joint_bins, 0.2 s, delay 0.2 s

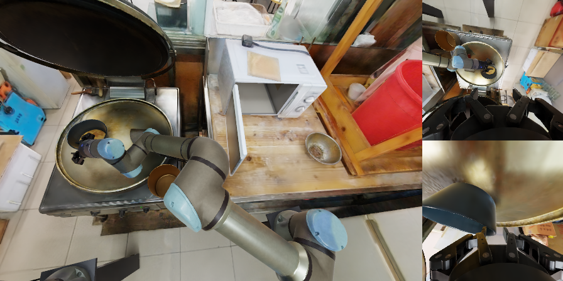R joints 138 -19 55 -182 -80 -20, 531 443 11, 40 72 -57, -91 36 -19, 46. L joints 72 -126 112 -104 -83 -16, 380 457 419, 47 -2 -88, 1 100 -2, 88. Camera 76 6 763, 46 -21 -87, -22 -97 11

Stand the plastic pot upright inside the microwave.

128 129 128 128 128 128 135 128 128 128 128 128 128 255
